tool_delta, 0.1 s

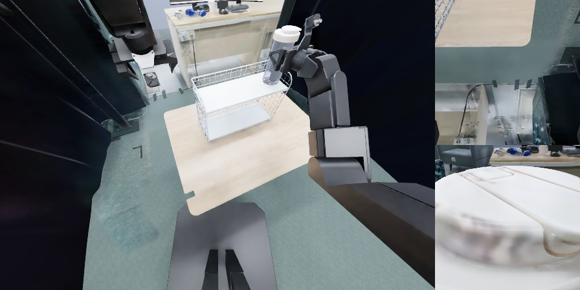R 236 224 536, -39 16 91, 92 1 40, 67. L -194 207 378, -16 91 39, -93 -1 -37, 99. Base. Camera 544, 0 86 50, 100 0 0

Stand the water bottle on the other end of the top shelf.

R524495494501503499485 L500500500500500500499 B500500500
